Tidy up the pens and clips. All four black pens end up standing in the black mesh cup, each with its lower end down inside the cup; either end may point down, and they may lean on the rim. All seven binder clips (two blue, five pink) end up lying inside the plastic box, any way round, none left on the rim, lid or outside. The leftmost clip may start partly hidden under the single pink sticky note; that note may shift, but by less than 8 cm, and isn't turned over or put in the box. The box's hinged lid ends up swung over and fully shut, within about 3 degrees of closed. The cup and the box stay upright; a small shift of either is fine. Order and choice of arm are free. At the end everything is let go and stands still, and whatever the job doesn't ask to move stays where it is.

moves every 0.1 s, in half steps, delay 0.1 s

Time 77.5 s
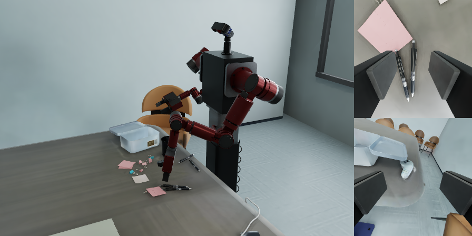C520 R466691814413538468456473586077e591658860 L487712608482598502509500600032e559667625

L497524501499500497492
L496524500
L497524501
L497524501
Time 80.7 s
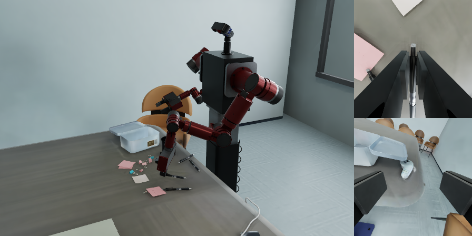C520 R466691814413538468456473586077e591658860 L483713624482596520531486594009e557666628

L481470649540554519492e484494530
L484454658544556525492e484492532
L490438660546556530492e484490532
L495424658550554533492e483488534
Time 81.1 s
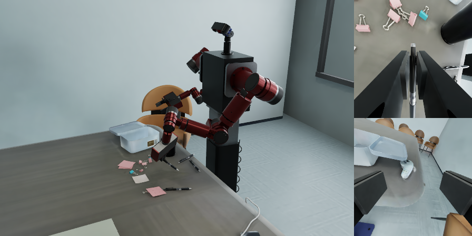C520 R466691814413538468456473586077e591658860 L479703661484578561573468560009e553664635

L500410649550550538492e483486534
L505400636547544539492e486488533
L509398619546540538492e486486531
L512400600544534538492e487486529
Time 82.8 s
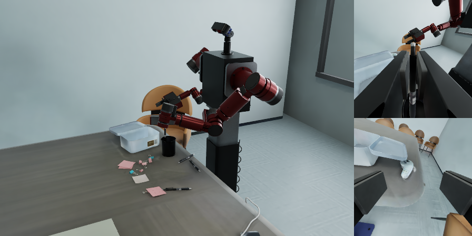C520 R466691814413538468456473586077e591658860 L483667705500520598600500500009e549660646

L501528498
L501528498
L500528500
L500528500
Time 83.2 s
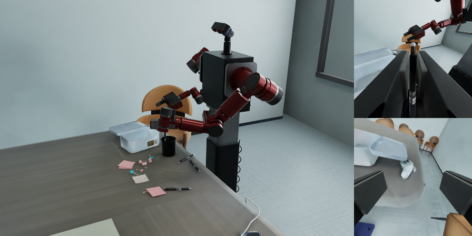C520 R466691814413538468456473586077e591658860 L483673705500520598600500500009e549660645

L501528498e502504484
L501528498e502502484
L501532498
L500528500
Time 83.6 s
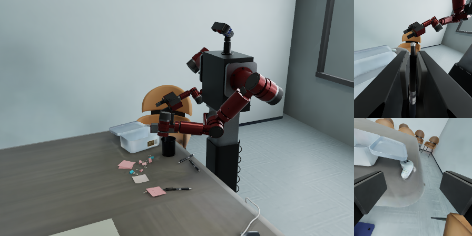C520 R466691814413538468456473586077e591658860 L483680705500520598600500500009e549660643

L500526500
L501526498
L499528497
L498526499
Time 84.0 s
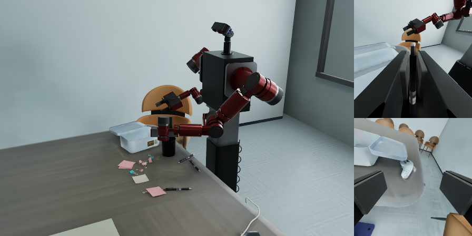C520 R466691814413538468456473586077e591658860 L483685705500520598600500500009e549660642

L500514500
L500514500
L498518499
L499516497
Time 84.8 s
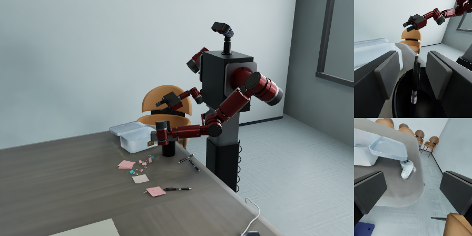C520 R466691814413538468456473586077e591658860 L482691705500521598600500501035e547658641

hold
hold
L499490497
L500482496
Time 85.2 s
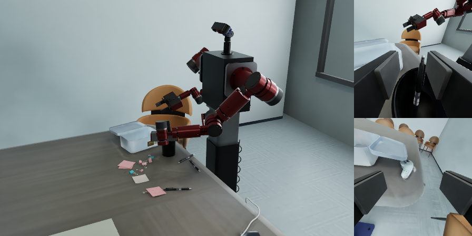C520 R466691814413538468456473586077e591658860 L482690705500521598600500500035e547658641

L500482494
L500482494
L500480494
L500480494
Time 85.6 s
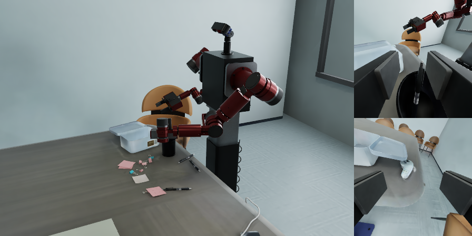C520 R466691814413538468456473586077e591658860 L482685703500521598600500500035e548659641

L500480494
L500480496
L501490498
hold
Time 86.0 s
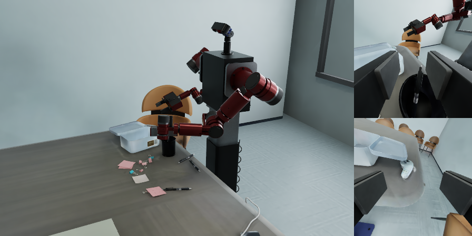C520 R466691814413538468456473586077e591658860 L482682702500521598600500500035e549660641

hold
hold
L499504491497500503500e502502494
L495518468486500514500e502502477
L489536436471502526500e503500456
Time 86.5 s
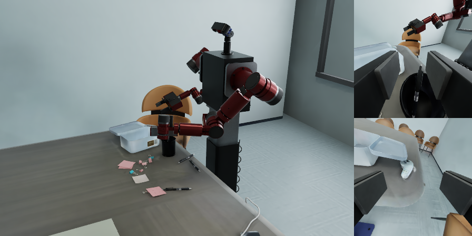C520 R466691814413538468456473586077e591658860 L482683701499523597600503500035e549660639

L488550406459506536500e503496435
L489554381448512543500e508490415
L493558359440520548500e513484402
L501556342434528550500e518478394
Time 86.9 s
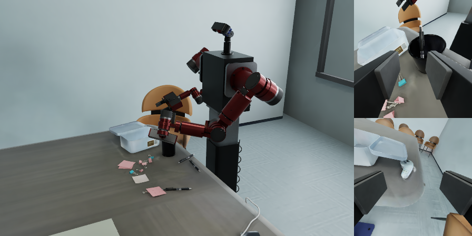C520 R466691814413538468456473586077e591658860 L480693680495553585595530488035e551659625

L512552334431536547500e526470390
L526548331429544542500e533462388
L540542334432550534500e540454393
L555538341435554525500e544450399
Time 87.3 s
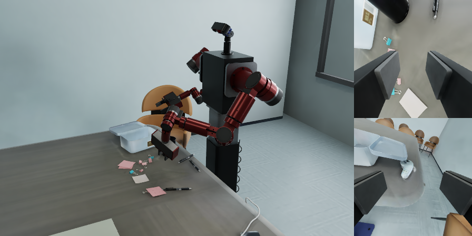C520 R466691814413538468456473586077e591658860 L483703646491585552570542443035e556652603

L568532352442556517500e547446409
L577528366450556509500e550444418
L582524383457550501500e547446432
L579520401465544496500e544450446
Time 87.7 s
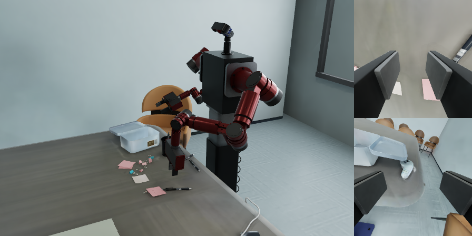C520 R466691814413538468456473586077e591658860 L498710618494598517533518407035e566641585

L572514422474536495500e537458458
L557510444482526496500e530468471
L533506468491514497500e517482483
L514502486497504497500e504492495
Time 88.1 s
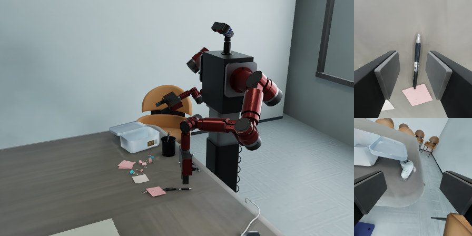C520 R466691814413538468456473586077e591658860 L512713603500600501509501400035e573634577

L503500497
hold
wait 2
L501510498
L501522498499502502500
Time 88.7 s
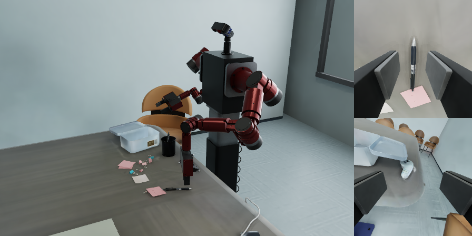C520 R466691814413538468456473586077e591658860 L512714602500600500509500400035e573634577

L503528499e508540512
L504528500501502498500e511550517
L504530506
L501528503
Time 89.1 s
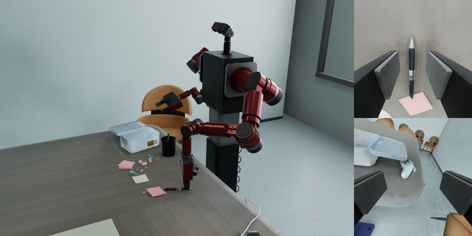C520 R466691814413538468456473586077e591658860 L512719602500600500508500400035e575640579

L502516501
L502512501e510540519
L500514500e511548521
L503514510502500501466
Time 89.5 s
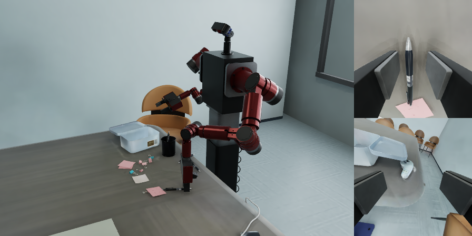C520 R466691814413538468456473586077e591658860 L512723602500600500508500400035e576645581

L501504503500500500466
L500500500500500500482
L500500500500500500492
L500500500500500500492
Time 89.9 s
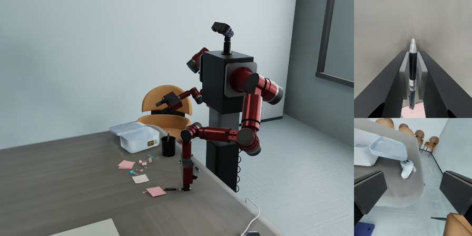C520 R466691814413538468456473586077e591658860 L512723602500600500507500400009e576647582

L500500500500500500492
L500490500
L500480500
L500476500
L500476500e500508504
L498476499e500510506
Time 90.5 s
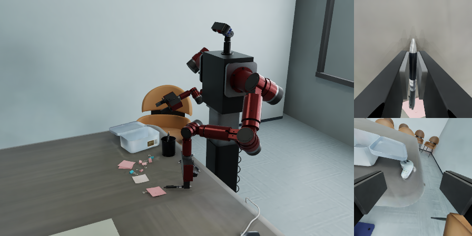C520 R466691814413538468456473586077e591658860 L512718602500600500507499400009e576646581

L499478504
L500476500
L498476499
L498486499
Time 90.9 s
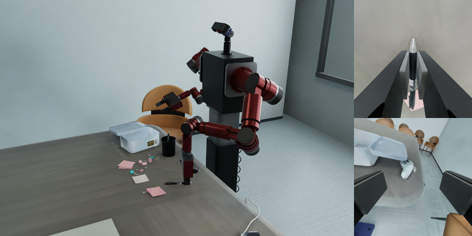C520 R466691814413538468456473586077e591658860 L512714602500600500507500400009e576646581

L498494499
hold
hold
hold
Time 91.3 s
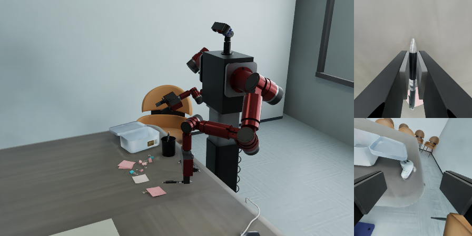C520 R466691814413538468456473586077e591658860 L512713602500600500507500400009e576646581

hold
hold
L497502508503498499493e497502503
L494504528510490497493e489504507
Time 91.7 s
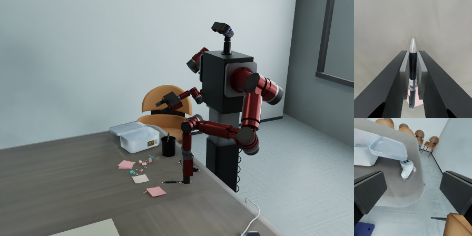C520 R466691814413538468456473586077e591658860 L512713602500600500508500400009e576646582

L488504555518478496492e482506515
L483502581529470491492e473508522
L476496606536464488492e464510529
L470484627540456483492e457508535
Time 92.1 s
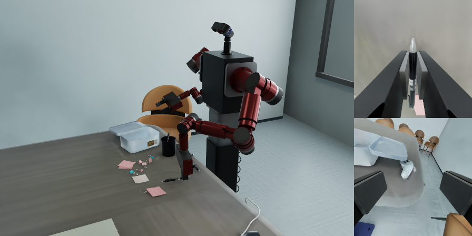C520 R466691814413538468456473586077e591658860 L510714616504598518527516405009e571647585

L467470646545454476492e451506540
L465452658549452471492e449504545
L463434663551452466492e448502549
L463418663551456459492e446498553
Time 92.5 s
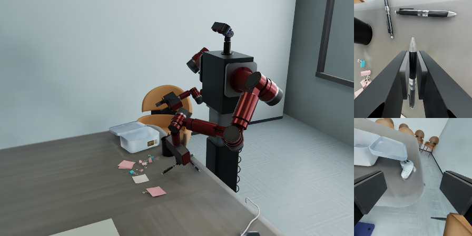C520 R466691814413538468456473586077e591658860 L502704652510581557568537436009e560648595

L464404660551460455492e448494555
L466392649549466454492e452492555
L470388634545472453492e455490552
L475390614541478453492e460486549
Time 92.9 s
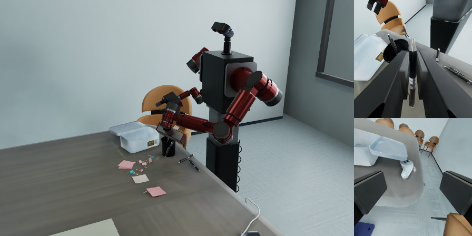C520 R466691814413538468456473586077e591658860 L496685680514554583591526468009e551647604

L480398595535484457492e467486543
L483414575528490465492e473488537
L489434553520494473492e481490529
L493460530512496485492e490494515
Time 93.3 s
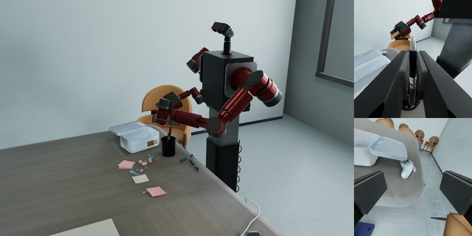C520 R466691814413538468456473586077e591658860 L492665699516528595598504482009e545645612

L498486510504500495492e496498505
hold
hold
hold
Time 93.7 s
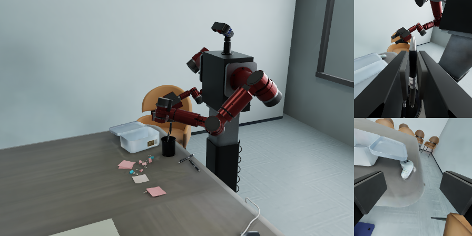C520 R466691814413538468456473586077e591658860 L491662701517524596599500483009e543644614

hold
L499512502
L499522502
L500526500
L500526500
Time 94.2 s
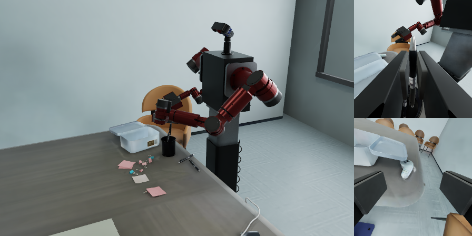C520 R466691814413538468456473586077e591658860 L491665701517524596598500483009e543645615

L500526500
L500526500
L499526502
L501526503
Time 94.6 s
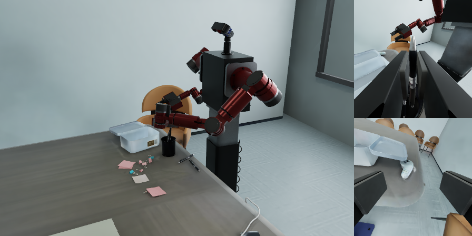C520 R466691814413538468456473586077e591658860 L491671701517524596599500483009e544646617

L502526501
L500526500
L499526502
L499526502
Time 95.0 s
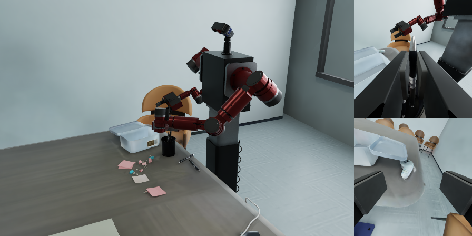C520 R466691814413538468456473586077e591658860 L491676701517524596599500483009e543647619

L502526501
L502526501
L500526500
L499524502
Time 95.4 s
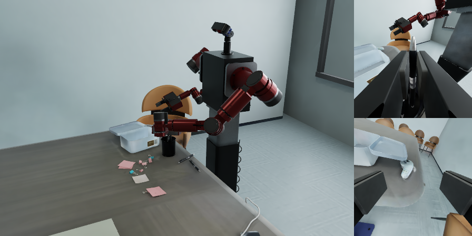C520 R466691814413538468456473586077e591658860 L491682701517524596599500483009e543648622

L499524502
L499524502e498504510
L499514502e503506503
L501512503502498501492e502502501
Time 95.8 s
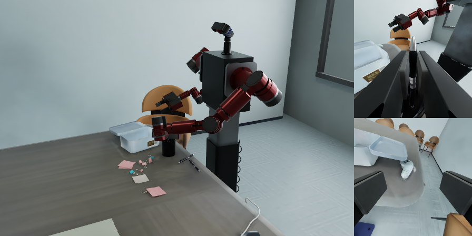C520 R466691814413538468456473586077e591658860 L491687701517524596599500483009e542647625

L500518500e499498502
L503518499
L499504502500500500526
L500502500500500500526
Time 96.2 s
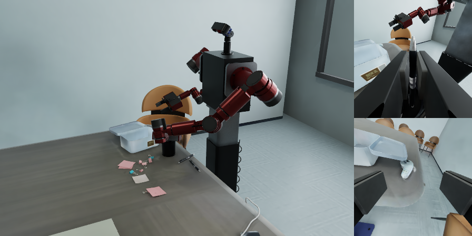C520 R466691814413538468456473586077e591658860 L491689701516524596599501484019e541647626

L500500500500500500515
hold
hold
hold
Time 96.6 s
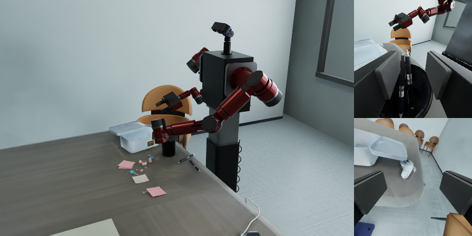C520 R466691814413538468456473586077e591658860 L491689701516524596599501484034e541647626

L501492498
L500482496
L500480494
L498482493
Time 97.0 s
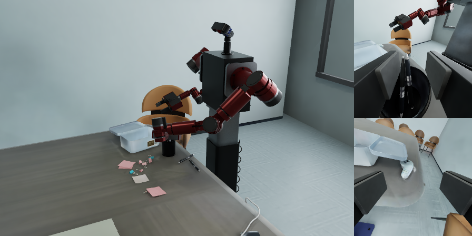C520 R466691814413538468456473586077e591658860 L491686701516524596599501484034e542648624

L498482493
L500480494
L500480494
L498482493
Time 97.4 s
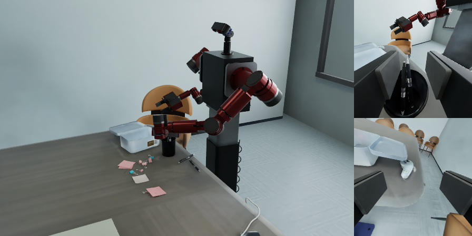C520 R466691814413538468456473586077e591658860 L491682699516524596599500484034e543648621

L500490496
L501496498
hold
hold
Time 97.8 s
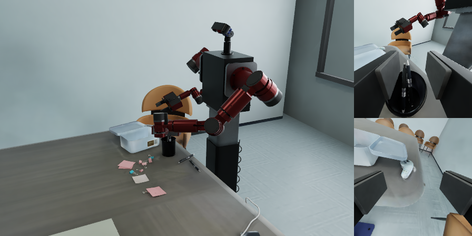C520 R466691814413538468456473586077e591658860 L491681699516524596599501484034e543648620

hold
L510504502496504499500e499500502
L536510507487516500500e500502504
L562520510477528504500e502508507
L580526508467536507500e504512508
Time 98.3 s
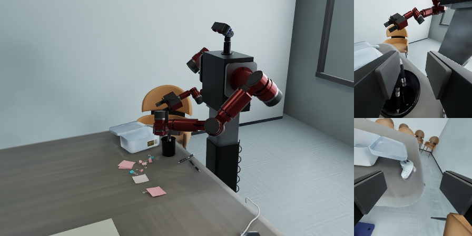C520 R466691814413538468456473586077e591658860 L498683700526533591596499472034e543649621

L585530502462538510500e504512508
L575530494462534511500e504512508
L561528486464526512500e505512508
L543520488472520511500e504512506
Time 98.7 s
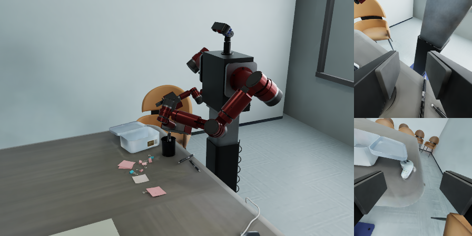C520 R466691814413538468456473586077e591658860 L513689699542557571588495452034e544651622

L524510492484512509500e502506505
L507502498494504504500e501502503
hold
hold
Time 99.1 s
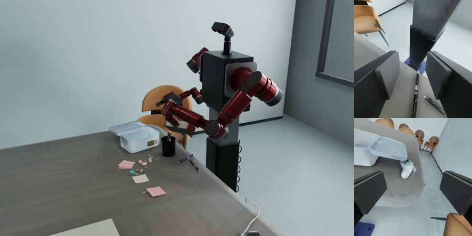C520 R466691814413538468456473586077e591658860 L517691697544566562584494447034e545652623

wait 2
L503506499497502501500e501502503
L508524495490504505500e504510506
L517544489481508510500e508518512
L520556486475514514500e512526519
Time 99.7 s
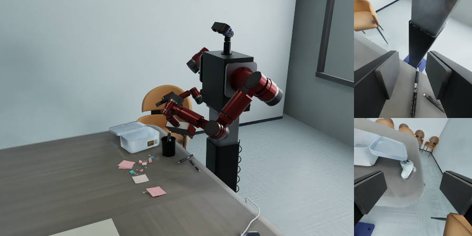C520 R466691814413538468456473586077e591658860 L518696696543572555583493444034e546654625

L519562484470514517500e514530526
L516558487468514522500e517534528
L509552486469514525500e521536529
L503540491473510526500e523536530
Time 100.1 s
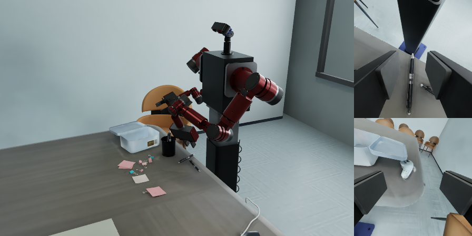C520 R466691814413538468456473586077e591658860 L521707692535587534578492439034e548659629

L497528497477506528500e524534528
L494516500481504527500e522530527
L495506502485504522500e519524524
L496502505492502516500e515518518
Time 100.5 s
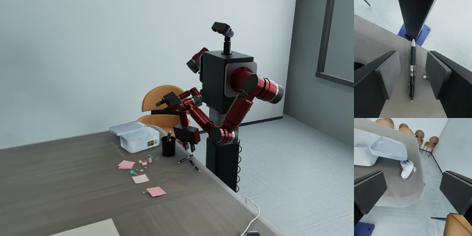C520 R466691814413538468456473586077e591658860 L519712690517597517577497436034e553666635

L496500505496500511500e511510510
Le505504504
hold
hold
